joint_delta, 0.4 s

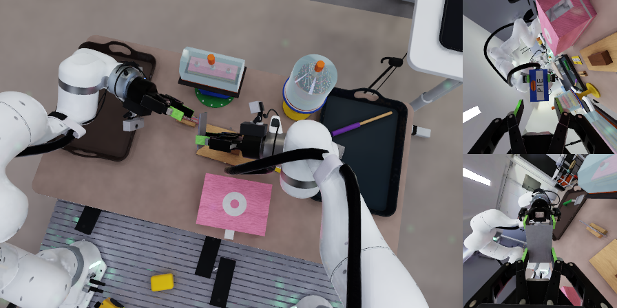R joints 42 1 -13 -130 101 117 -67, 438 54 226, -4 98 -18, 45 -14 -88, 55. L joints -10 15 8 -118 -84 78 -106, 487 110 243, -27 -96 1, 44 -13 -89, 73. Camera 232 -73 1048, 21 5 -98, 22 -98 0

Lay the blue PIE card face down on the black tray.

R500500500500500500500460 L508507507509511485499499
